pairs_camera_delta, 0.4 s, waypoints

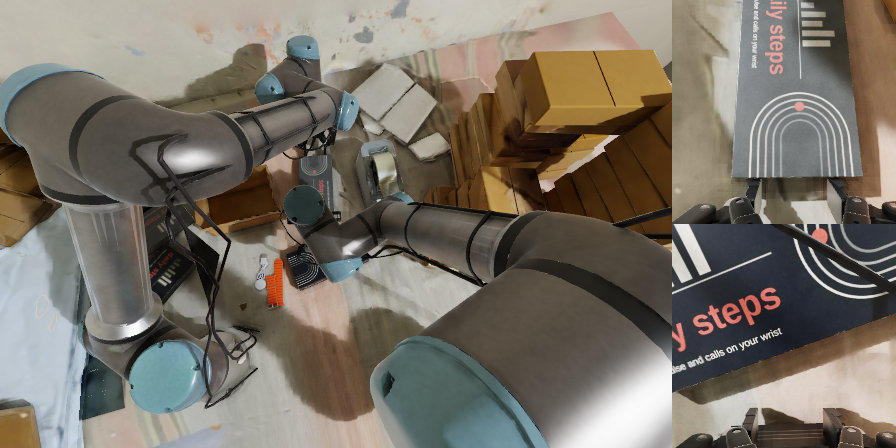R -56 -9 826, 0 8 100, -100 5 0, 56. L -65 -226 903, 3 57 82, -100 5 1, 57. Camera 761, -3 -37 -93

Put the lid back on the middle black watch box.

R: position x=-2 y=-27 z=-86 rotation rx=+0.0 ry=+0.7 rz=-0.2 grip=+31 | L: position x=-5 y=-40 z=-82 rotation rx=+0.3 ry=+0.6 rz=-0.1 grip=+31
